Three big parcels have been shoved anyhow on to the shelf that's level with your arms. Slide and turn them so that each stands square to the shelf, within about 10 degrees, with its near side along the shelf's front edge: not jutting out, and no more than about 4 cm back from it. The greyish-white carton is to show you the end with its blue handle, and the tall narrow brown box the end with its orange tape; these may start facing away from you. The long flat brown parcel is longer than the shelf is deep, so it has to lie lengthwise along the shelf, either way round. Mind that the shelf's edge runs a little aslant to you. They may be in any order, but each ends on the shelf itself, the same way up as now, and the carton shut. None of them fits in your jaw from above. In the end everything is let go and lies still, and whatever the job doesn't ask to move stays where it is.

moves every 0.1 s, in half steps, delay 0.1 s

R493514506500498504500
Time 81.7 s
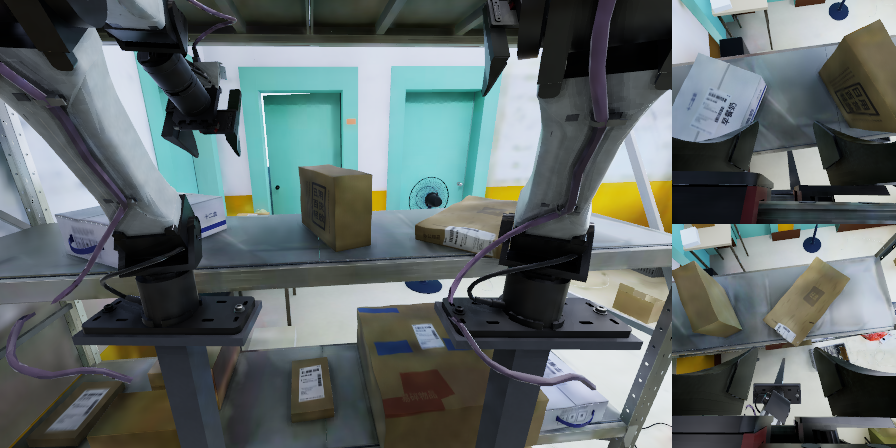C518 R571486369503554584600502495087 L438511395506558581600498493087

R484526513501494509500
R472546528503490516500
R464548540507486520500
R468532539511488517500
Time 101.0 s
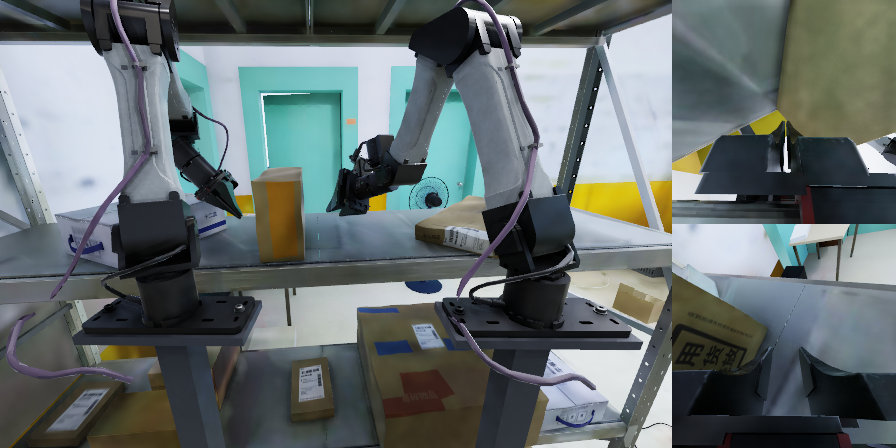C518 R499552433436537568577540550045 L445544392564577502574437523002

R549492512498480482539 L451452494512488513500
R552496509496478481520 L441452499512484513500
R565492516495476479500 L422446507515480516500
R553490514497482484500 L440456501513484516500
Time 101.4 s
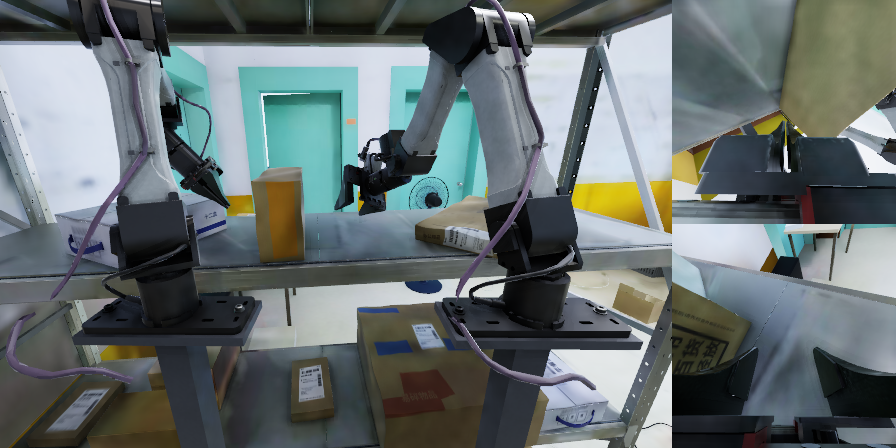C518 R509553437437544564578533553087 L437539395561578513575438525002

R553492512495480485500 L442458500513486516500
R552500505493478485500 L437460502513484516500
R562496511494476483500 L421458511515480516500
R554500510494482487500 L434464505512482513500
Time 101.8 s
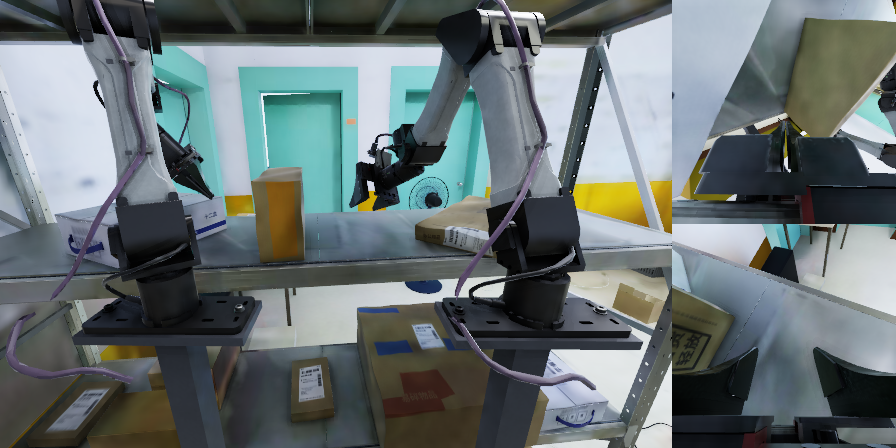C518 R519551441439549562578526557087 L428534398555580525575440526002

R556514504490482486500 L435470503512484513500
R556524500486480486500 L433474507512484513500
R566526506485480484500 L418470514514480514500
R553532501485484490500 L432478511511482511500
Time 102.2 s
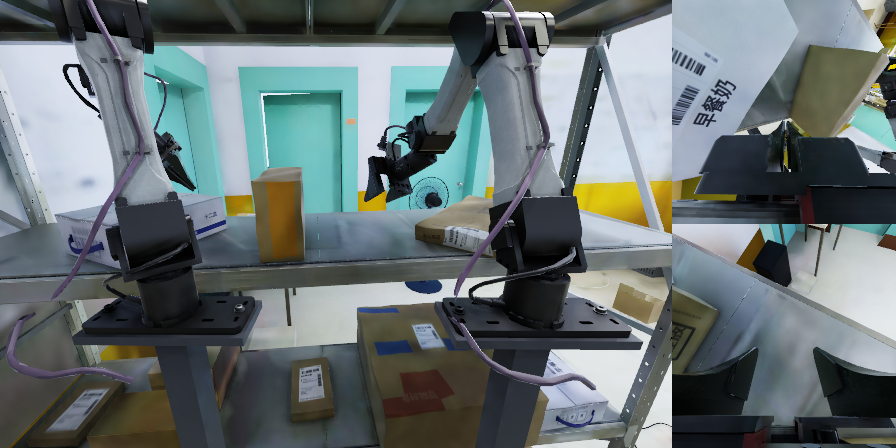C518 R530547446441553561578517560087 L417529401548580536576441529002

R555540495483484489500 L431486512510484508500
R554544493480482490500 L429494514511482506500
R565538503483482489500 L413490521514480508500
R552534498485484494500 L430490516514484508500
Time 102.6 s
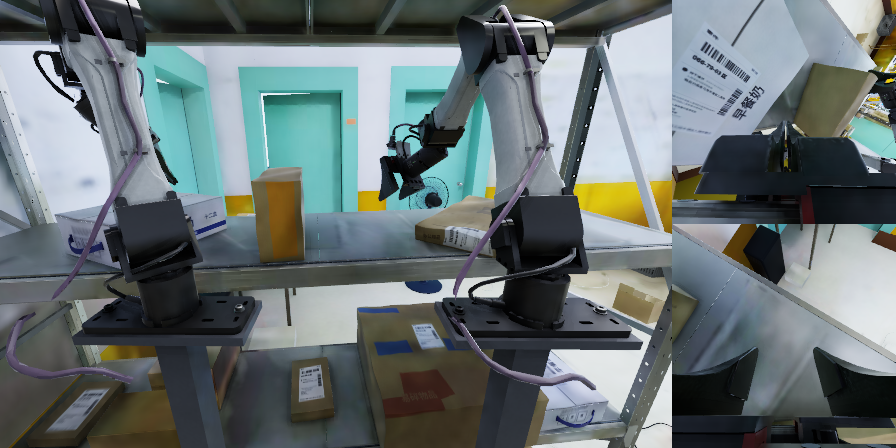C518 R541548450444558559578511562087 L406527402542580544575443533002

R553534495485484494500 L428488522516484508500
R553538495483484494500 L422488524518484509500
R563538503484482492500 L406486528520480510500
R549536495484486496500 L422490520516482508500
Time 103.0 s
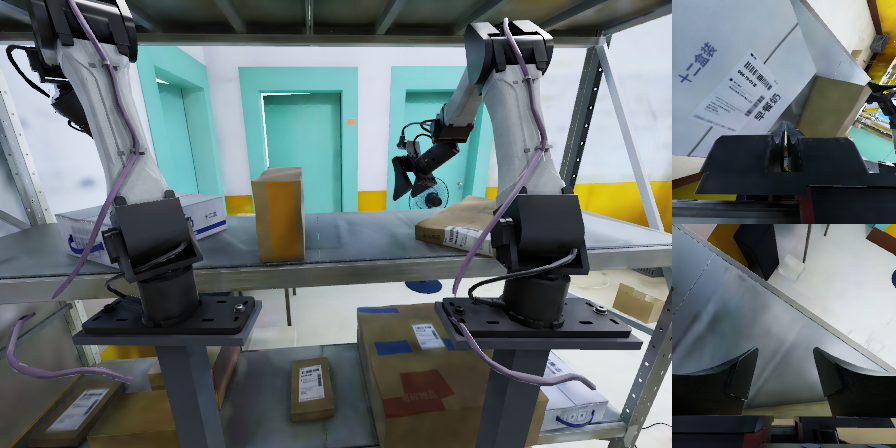C518 R552548454448563558577505564087 L396525404536578550574443536002

R550538491484486496500 L422492520516482508500
R552542492482484495500 L419492523516482508500
R563542503483484494500 L401490524518480509500
R549540495484488498500 L418492518516484508500
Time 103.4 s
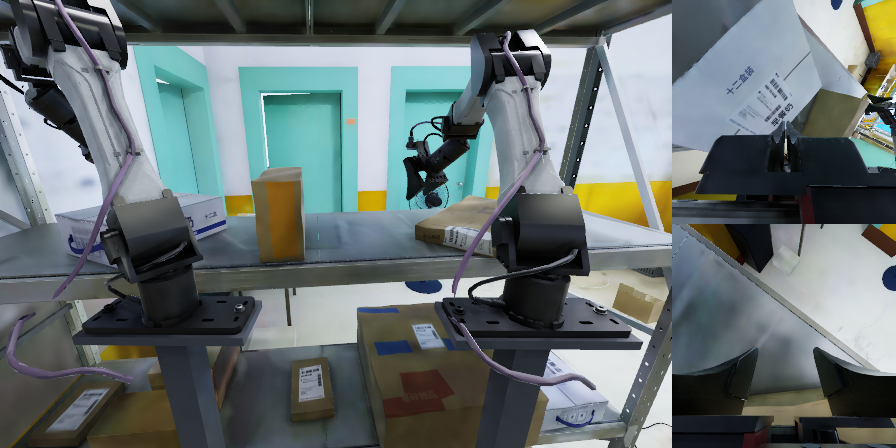C518 R563548458451566556575500566087 L385525406530577557573443538002

R524542477481490504500 L418494514516484508500
R497540469480490507500 L417496516517484506500
R486538475484490509500 L399496517518482509500
R486534482486492510500 L418498514514484508500
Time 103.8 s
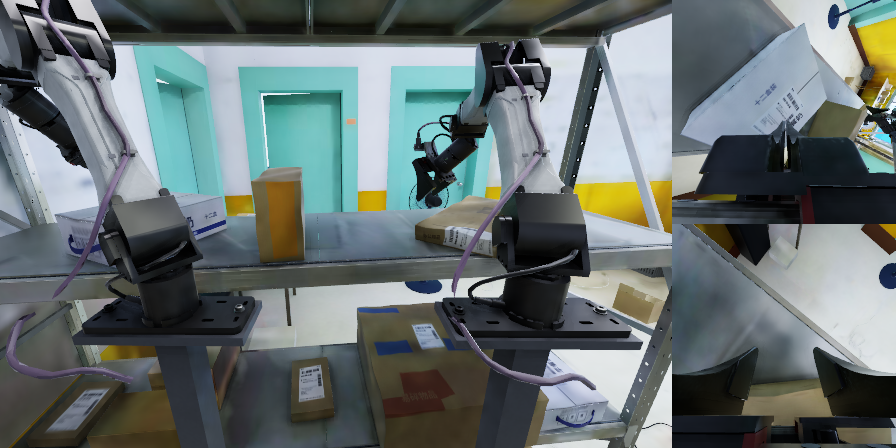C518 R569549459452569554574498568087 L373525407524574563571443541002

R486534482486494510500 L419504510515484506500
R486530482488494508500 L417506509515484506500
R489518485491496507500 L408508510516484508500
R492502493496496505500 L416508507514484508500
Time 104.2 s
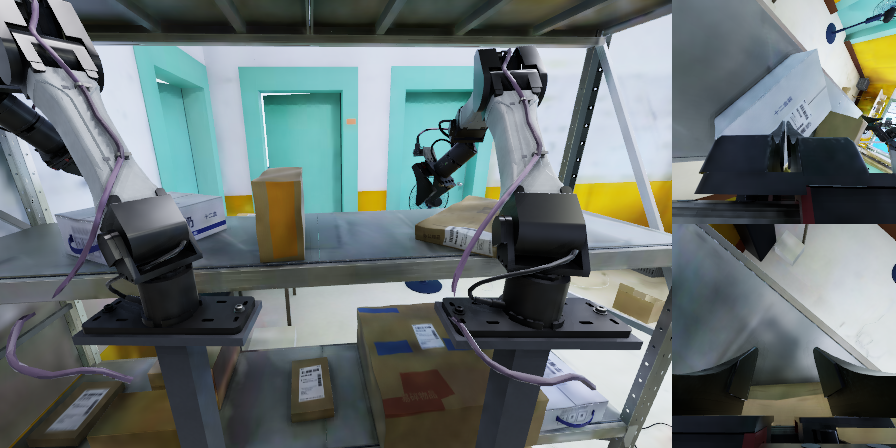C518 R568553457449571550572503569087 L362527408519572567569442543002

R496496499 L430512503511486506500
L442510506511490506500
L448510508511492506500
L453510506511492506500
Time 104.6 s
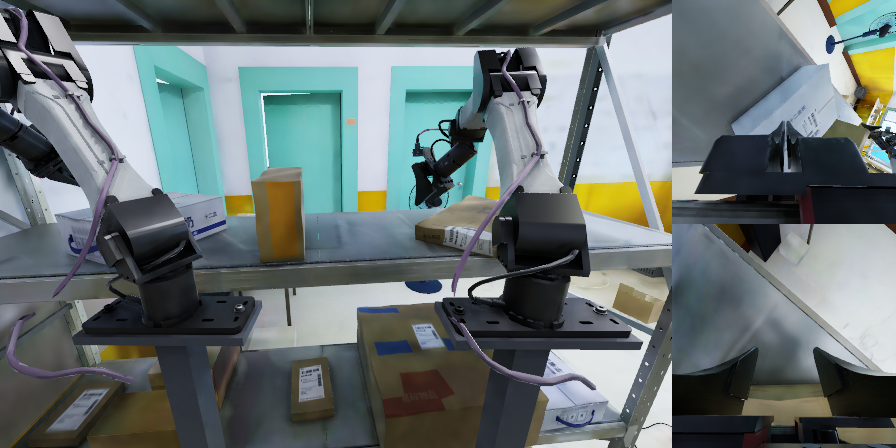C518 R567553456447570548571505570087 L354530408515570570567441545002

L456508505509492505500
L458504503509492505500
L459504506509492505500
L462504505509492505500
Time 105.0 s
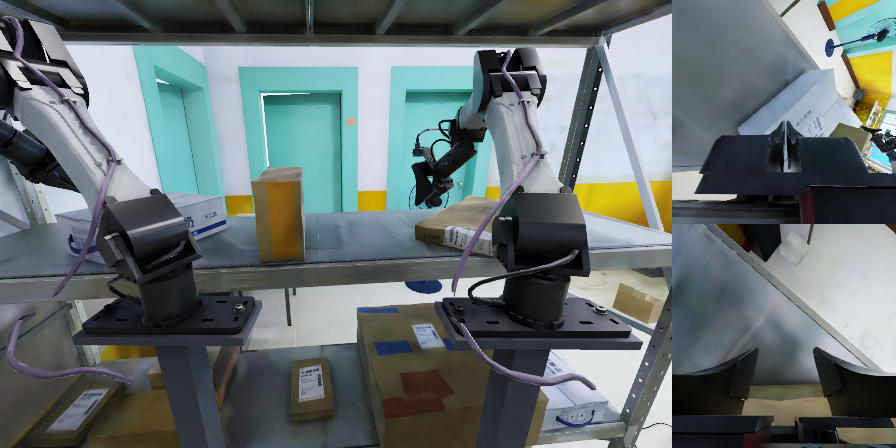C518 R567553456447570548571505570087 L351532408514569571566440546002

L460506504509492505500
L463504503509492505500
L466500504508494507500
L473496505508494507500
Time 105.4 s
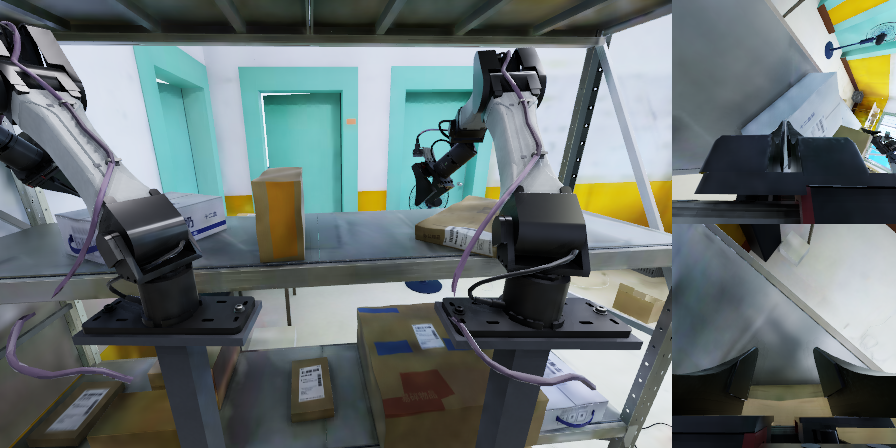C518 R567553456447570548571505570087 L349534407513569571565440546002

L474494505508496507500
L477494504506496507500
L477494504507496505500
L480496503507496505500
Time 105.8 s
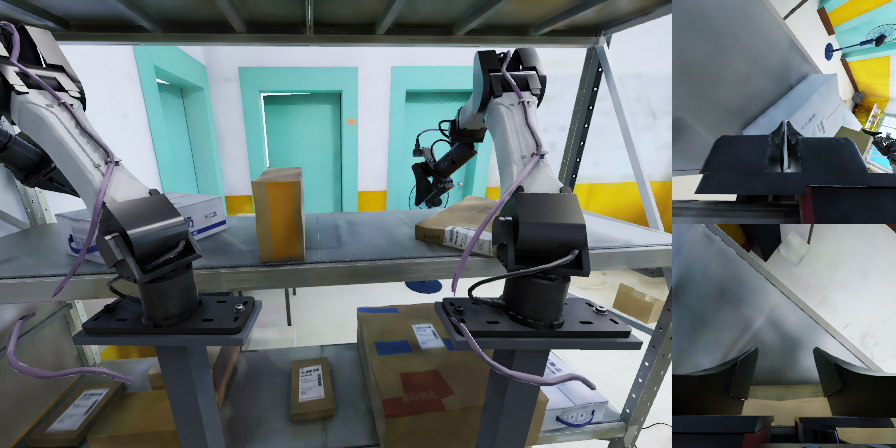C518 R567553456447570548571505570087 L348534408512568572565440546002

L484498503505496504500
L493500502
hold
L504504500
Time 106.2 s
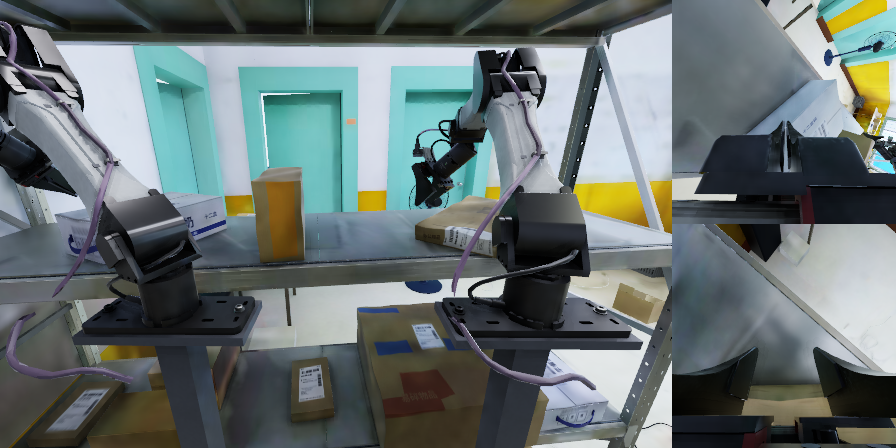C518 R567553456447570548571505570087 L345533408508567574566441546002

L507504498
L507504498
L507504498
L504500500
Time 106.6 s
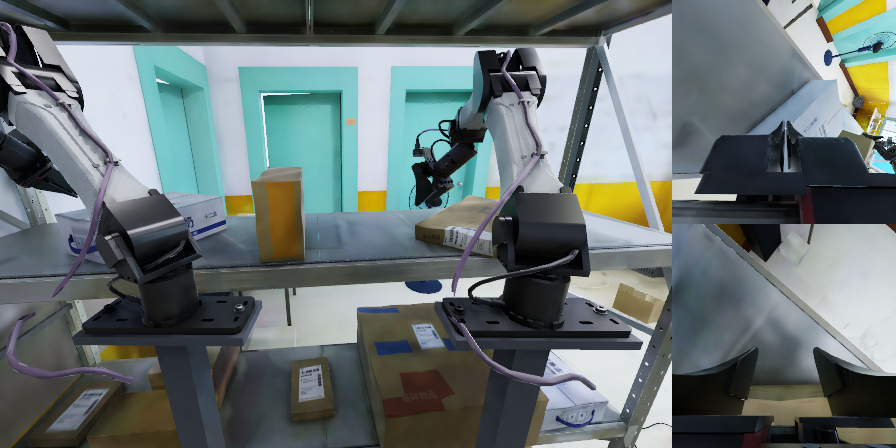C518 R567553456447570548571505570087 L345534408509567574566440546002

L504498500
L502494501
L502496501
L502494501
L502494501
L500494500
L500496500
L500496500
L500494500
L500496500
L500496500
R511502504501504498500 L497508497
R521502508502504494500 L493522495499500502500
R539504515501504492500 L486548491497498503500
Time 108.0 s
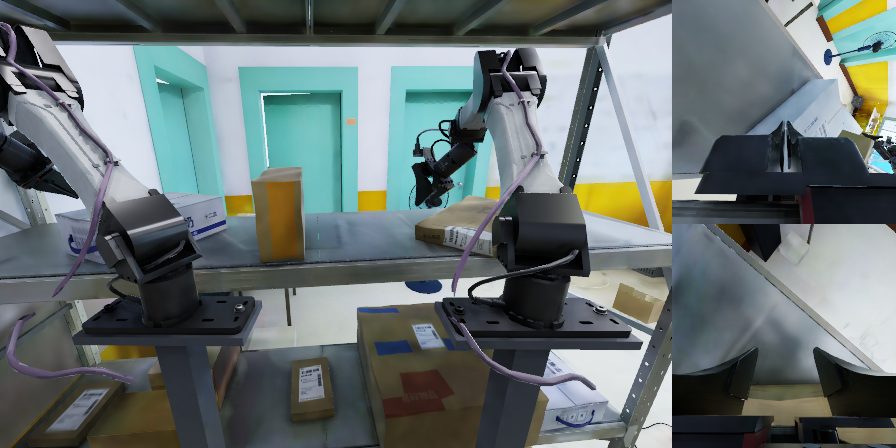C518 R568553456448570548571505570087 L345534408509567574565440546002

R555506523502502488500 L479570488495498507500
R570508524503496486500 L473574486495498509500
R573514515499490487500 L467570485496496511500
R562518504496488488500 L485558477491498501500
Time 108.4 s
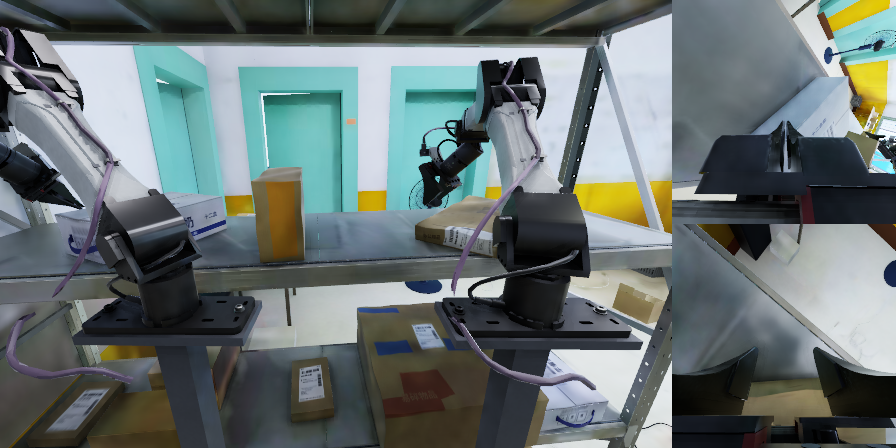C518 R577553462452571552572498569087 L346541407510567573564439547002

R546522492493486491500 L511552470485498488500
R529530468486488497500 L525542456485498490500
R520534458483492500500 L535542441485498490500
R522528459480500501500 L547536422487498495500
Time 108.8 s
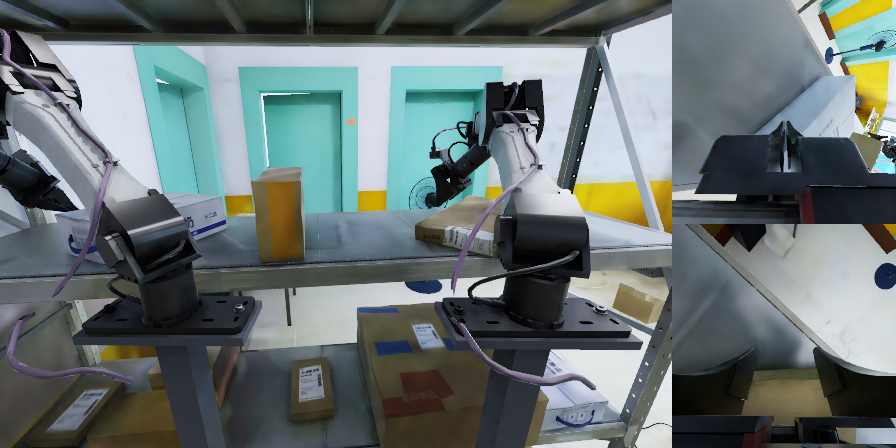C518 R587555464454573550569494572087 L347546405512568572562438548002

R527520469483508500500 L543504414491498507500
R534512477484516498500 L548488418495500513500
R542508475482522497500 L547486426495500518500
R538510478484520498500 L530492449498502516500
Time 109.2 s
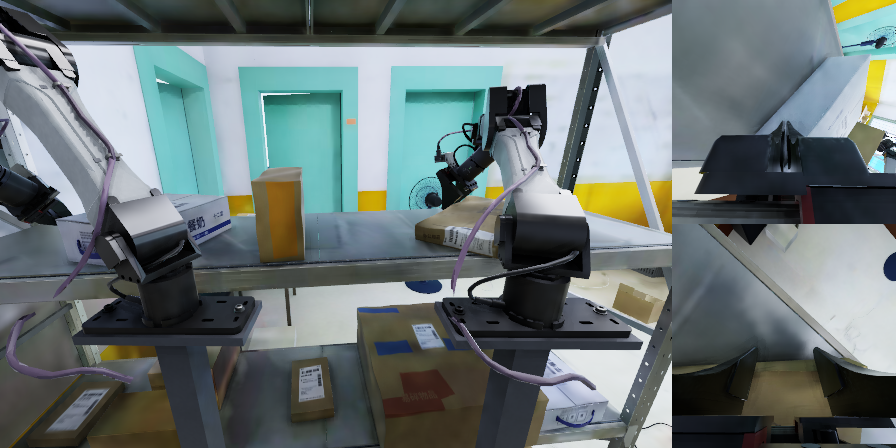C518 R591557462455575548571497571087 L357549392514570570558437552002

R552514470482526497500 L534498451496502516500
R558518464477530498500 L541504447497502514500
R550520465479528499500 L537504454496500511500
R560520461478532496500 L544502452496500509500
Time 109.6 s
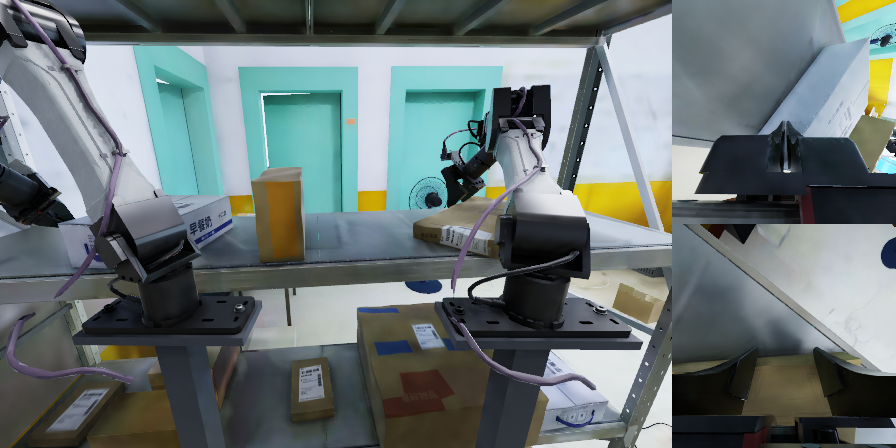C518 R596556461460576551576497564087 L364548385510570570561440551002

R566524455475538497500 L547502454496502511500
R574524445474542496500 L557502451496502509500
R586524436472548496500 L556502455497502507500
R594524427470554495500 L543502465497502507500
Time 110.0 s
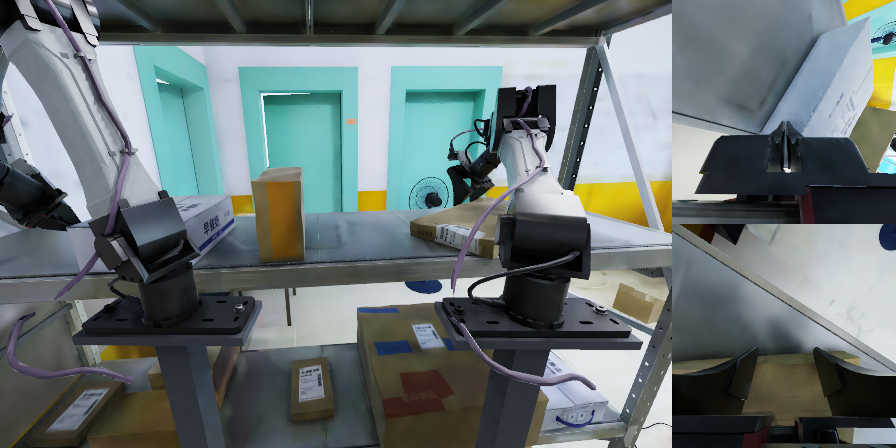C518 R602556460465577553583499556087 L372547379508570571562441552002

R600522418470558495500 L534504472497502507500
R597522415470558495500 L505496481498502506500
R588520414472556496500 L482490485496502505500
R576520418474554496500 L469470480498502510500
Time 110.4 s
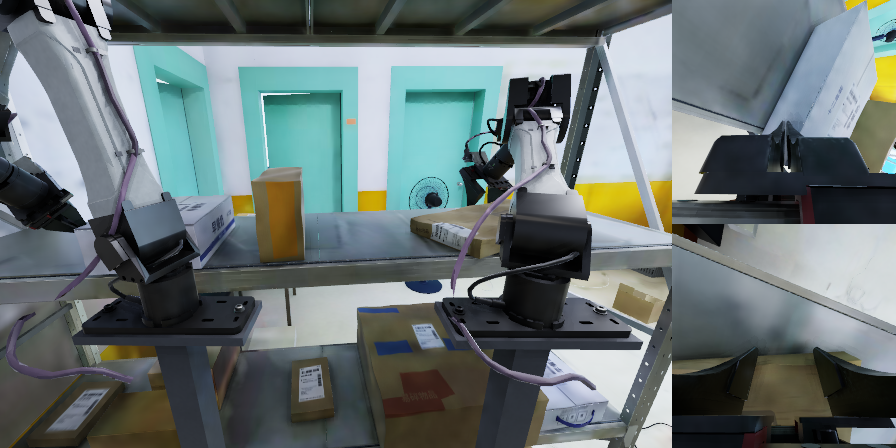C518 R613557455476580555592500539087 L376547376507570571564443551002

R565518420475550499500 L465450474499502513500
R554516424477546500500 L483438461501506515540
R547514426478542500500 L500426455502510518540
R536512434479534499500 L512436464501510515540
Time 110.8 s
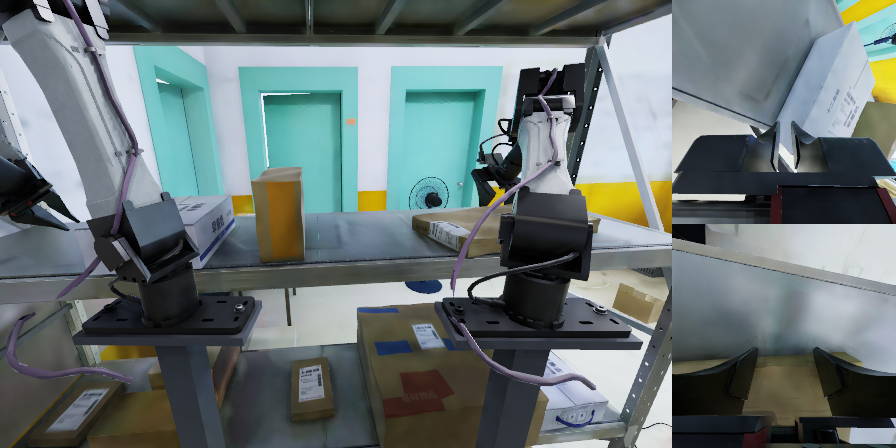C518 R620557450487583555597500524087 L370541373501570572568447550029

R530512437480532501500 L531432465503516520540
R527512440480530501500 L549436461505520521539
R522512442482526502500 L550450465504518517520
R519510443482524502500 L568464462504522517500
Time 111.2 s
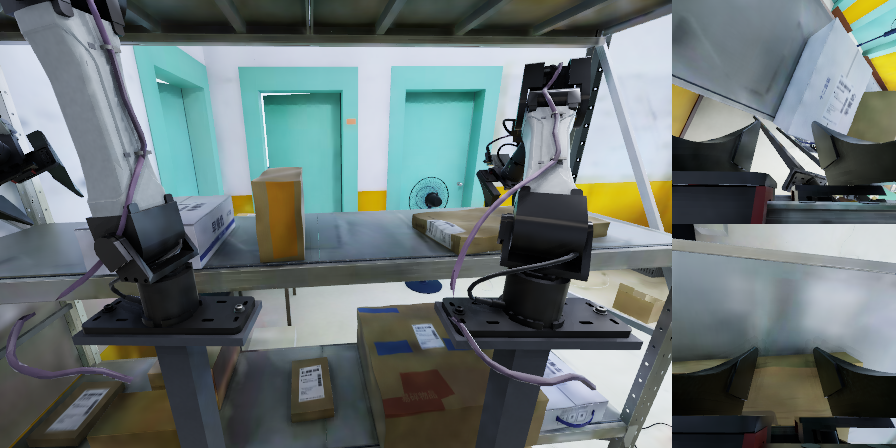C518 R624558447492584554599499515087 L372530367496569573577456546084

R517510444482522502500 L585484462501524513500
R512510445482520502500 L595494459502526511500
R509510448484516503500 L597502460501526515500
R507510449484514503500 L597514464500528517500
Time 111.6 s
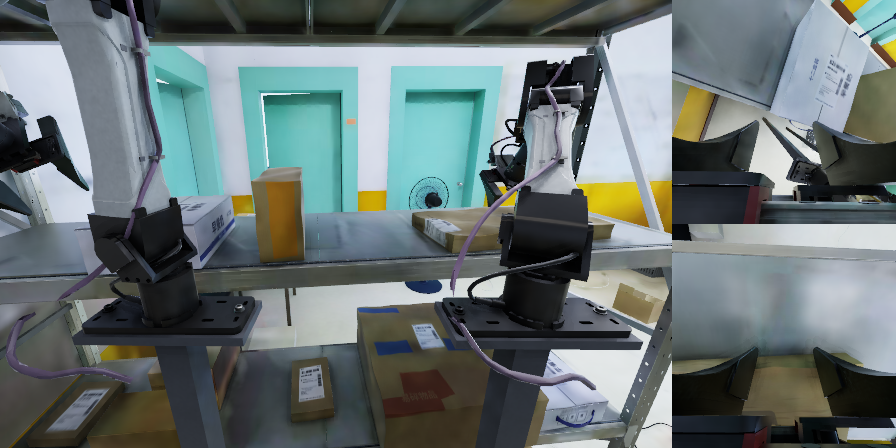C518 R626558446495584554599499511087 L381527361496568574585464538086

R506508451484514503500 L593522469499526515500
R504504461484512503500 L587536479498526516500
R504498474482512502500 L582548486497528518500
R503494480484512503500 L576554490496526516500
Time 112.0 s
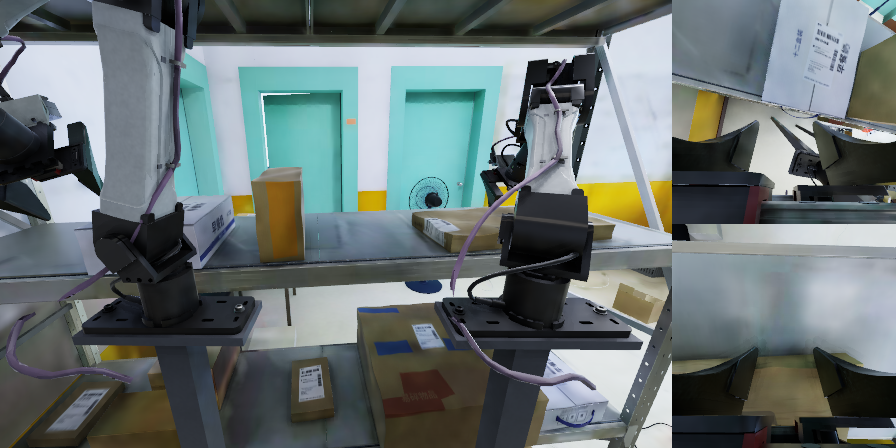C518 R626558446496584554600499509087 L394530357497568573592474528086

R499474480484512503500 L544536495497520514500
R490464477485514501500 L516518497498512510500
R485444466487516499500 L501508498497508507500
R480426458491518496500 L503508499498506506500
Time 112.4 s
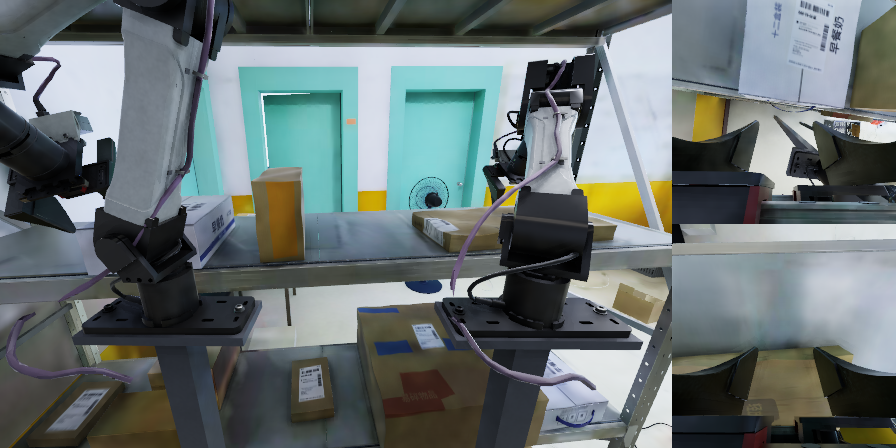C518 R628554444499587550600499504087 L401535356500568573595478521086

R479418460495518496500 L503508499499504504500
R478400445500522494500 L503508499
R482392433505524493500 L503506499
R485390428510526491500
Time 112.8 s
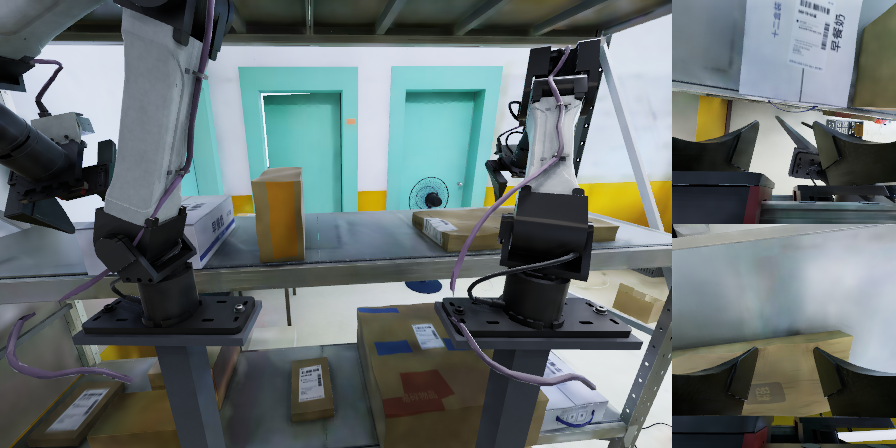C518 R626548438502589546600499497087 L401535356499568573596479520086

R494406459515520489500
R506414457519524488500
R509422448521526489500
R506424427521530489500
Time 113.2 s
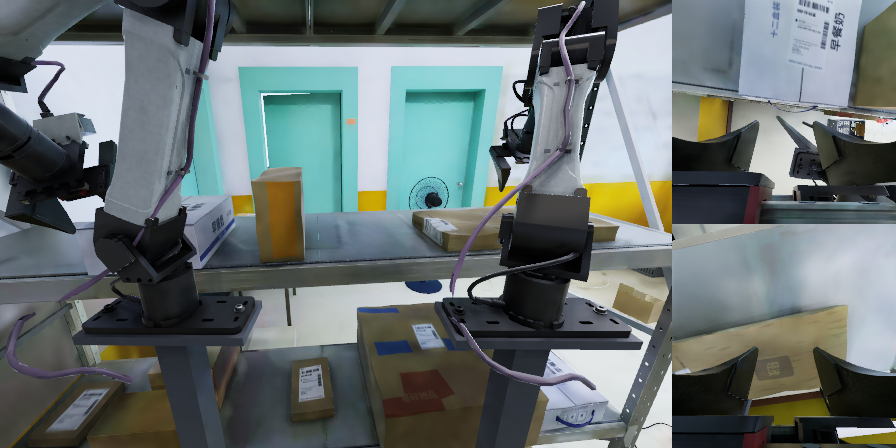C518 R623539429507588548599498489087 L401536356499568573596480519086

R509424448521524489500
R511416453525524486500
R510420450527522485500
R504430429524526488500
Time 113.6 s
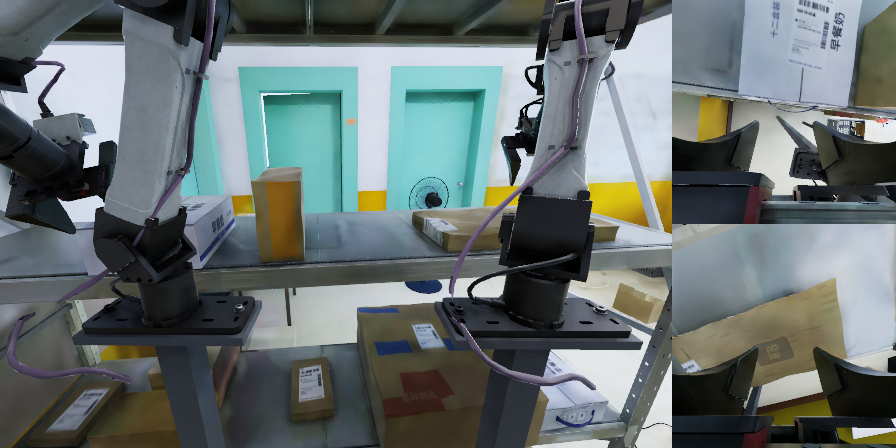C518 R623533418514585551597497478087 L401536356499568573596480519086

R505434446521520489500
R508426450522520487500
R505428446522520487500
R499432429519522488500
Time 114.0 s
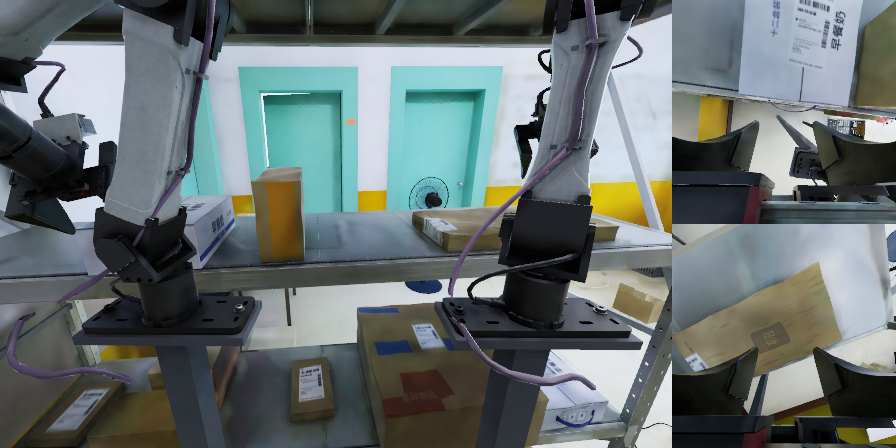C518 R624527408521581555595496468087 L401536355499569573596480519086

R502438443519518488500
R503438452516516487500
R502446460513514488500
R499454459510514491500
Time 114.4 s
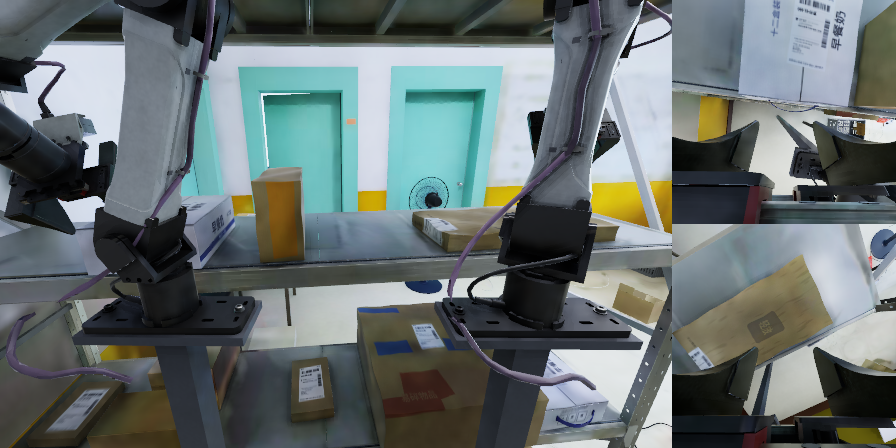C518 R624520399528577557592496461087 L401536355499569573596480519086

R497456458507512492500
R495460462507510492500
R491470467504508495500
R489476468501508496500
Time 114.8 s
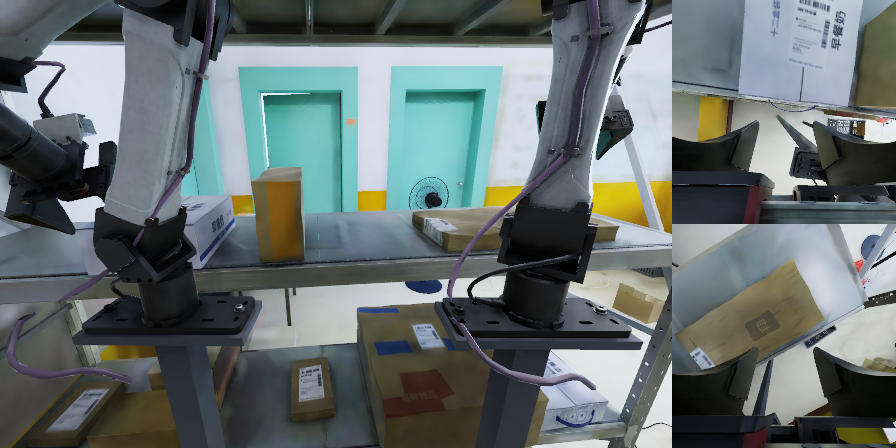C518 R625515396532574559590494458087 L401536355499569573596480519086

R488480470501508496500
R489478468501508496500
R489474466502508494500
R489474466500508496500
